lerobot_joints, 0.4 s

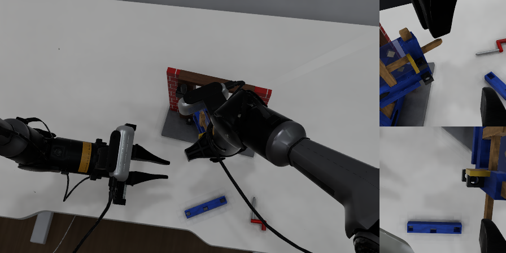R joints 46 107 -70 -5 47 18, 278 -38 162, 15 8 -99, 51 -86 1, 15. L joints -10 112 -27 77 -62 5, 226 66 149, 11 -91 -41, -98 -2 -22, 19. Camera 5 -17 886, 39 5 -92, 13 -99 0
{"right_j1.pos": 45.9, "right_j2.pos": 106.9, "right_j3.pos": -70.3, "right_j4.pos": -5.4, "right_j5.pos": 47.1, "right_j6.pos": 18.3, "right_grip.pos": 15, "left_j1.pos": -10.1, "left_j2.pos": 112.4, "left_j3.pos": -26.9, "left_j4.pos": 77.2, "left_j5.pos": -62.2, "left_j6.pos": 5.4, "left_grip.pos": 19}

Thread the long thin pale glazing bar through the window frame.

{"right_j1.pos": 45.7, "right_j2.pos": 106.5, "right_j3.pos": -70.8, "right_j4.pos": -4.1, "right_j5.pos": 48.4, "right_j6.pos": 17.8, "right_grip.pos": 15, "left_j1.pos": -10.1, "left_j2.pos": 112.4, "left_j3.pos": -26.9, "left_j4.pos": 77.2, "left_j5.pos": -62.2, "left_j6.pos": 5.4, "left_grip.pos": 20}
